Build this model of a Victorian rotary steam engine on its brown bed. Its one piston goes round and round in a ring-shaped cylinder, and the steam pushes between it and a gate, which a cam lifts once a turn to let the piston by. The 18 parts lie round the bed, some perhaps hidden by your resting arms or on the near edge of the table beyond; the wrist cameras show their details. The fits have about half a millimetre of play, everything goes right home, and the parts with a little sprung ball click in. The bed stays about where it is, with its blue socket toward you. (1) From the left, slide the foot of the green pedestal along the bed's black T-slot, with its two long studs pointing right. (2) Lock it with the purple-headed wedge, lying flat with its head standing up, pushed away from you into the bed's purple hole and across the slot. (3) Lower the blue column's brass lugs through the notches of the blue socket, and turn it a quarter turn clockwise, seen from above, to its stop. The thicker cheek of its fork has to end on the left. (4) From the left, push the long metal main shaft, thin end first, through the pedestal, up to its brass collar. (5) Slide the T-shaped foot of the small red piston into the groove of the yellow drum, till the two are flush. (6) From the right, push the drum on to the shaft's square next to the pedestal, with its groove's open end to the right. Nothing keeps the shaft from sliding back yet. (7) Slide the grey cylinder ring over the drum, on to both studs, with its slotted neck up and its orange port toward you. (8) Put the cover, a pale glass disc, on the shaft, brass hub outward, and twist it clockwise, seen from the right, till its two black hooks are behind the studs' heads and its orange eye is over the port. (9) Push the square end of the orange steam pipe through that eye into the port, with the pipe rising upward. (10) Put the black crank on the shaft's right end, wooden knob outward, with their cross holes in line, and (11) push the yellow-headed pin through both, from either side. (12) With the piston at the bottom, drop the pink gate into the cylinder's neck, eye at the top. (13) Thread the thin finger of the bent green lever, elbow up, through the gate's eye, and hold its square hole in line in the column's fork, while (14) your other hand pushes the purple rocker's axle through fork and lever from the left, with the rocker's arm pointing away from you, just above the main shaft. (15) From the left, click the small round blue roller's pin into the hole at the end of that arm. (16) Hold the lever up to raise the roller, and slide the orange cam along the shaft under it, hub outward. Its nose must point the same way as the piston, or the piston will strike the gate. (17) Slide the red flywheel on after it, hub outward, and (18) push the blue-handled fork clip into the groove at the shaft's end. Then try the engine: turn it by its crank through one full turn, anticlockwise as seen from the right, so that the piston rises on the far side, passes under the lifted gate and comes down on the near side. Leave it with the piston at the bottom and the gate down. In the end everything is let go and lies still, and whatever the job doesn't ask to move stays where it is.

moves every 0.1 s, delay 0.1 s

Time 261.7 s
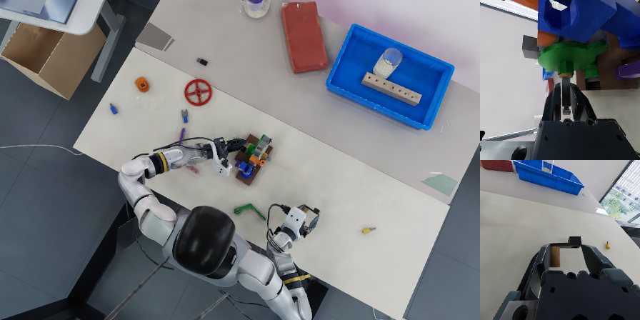C580 R554852275564541565577468444048e537819204 L505849326593527527480595474012e423818297

R494492514502482486490 L501497501
R493492514502481486490 L501497501
R492491515502481485490 L501497501
R491492516502481485490 L501497501
